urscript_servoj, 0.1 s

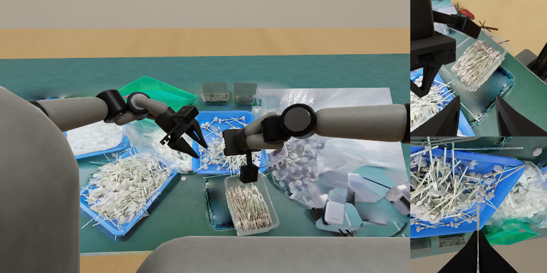R joints -60 46 -80 -112 -76 -16 -38, 471 -11 158, 47 31 -83, -28 94 19, 1. L joints -53 53 -67 -88 29 -31 -75, 413 76 211, -40 -71 -58, -81 57 -14, 36. Torso joints 640. Base. Camera 64 61 621, 70 0 -72, 0 -100 0
servoj([-1.0460, 0.7955, -1.4041, -1.9622, -1.3269, -0.2784, -0.6690]) # right
rq_move(253) # right
servoj([-0.9321, 0.9200, -1.1614, -1.5388, 0.4981, -0.5487, -1.3050]) # left
rq_move(153) # left
set_torso([0.640])
set_base([0.000, 0.000, 0.0000])

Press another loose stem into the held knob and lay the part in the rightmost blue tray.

servoj([-1.0116, 0.7591, -1.3561, -1.9174, -1.2283, -0.2320, -0.7159]) # right
rq_move(255) # right
rq_move(152) # left
set_base([0.000, 0.000, -0.0005])
